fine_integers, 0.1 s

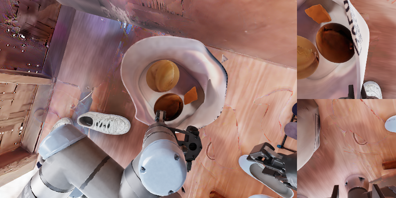R 379 -318 422, -32 13 -94, -39 -92 1, 48. L 360 -43 318, -1 10 -100, -98 -18 0, 10. Camera 480 -43 899, -7 10 -99, 31 -94 -12
37945,-31750,42203,-29708,6092,5247,4788,35986,-4277,31835,-23663,19644,1110,1017

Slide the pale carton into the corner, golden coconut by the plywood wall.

40929,-23214,40727,-29704,6098,5239,4829,35355,2946,31637,-20924,22408,1138,39
